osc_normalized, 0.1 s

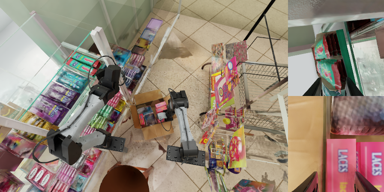R 303 -93 186, -19 37 -91, 90 43 -1, 41. L 327 277 831, 66 64 -39, -29 -25 -92, 28. Camera -72 -74 1496, 40 13 -91, 16 -98 -7

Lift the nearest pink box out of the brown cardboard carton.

[0.010, 0.007, -0.013, 0.000, 0.013, -0.001, 0.17, 0.000, 0.000, 0.000, 0.000, 0.000, 0.000, 0.43]
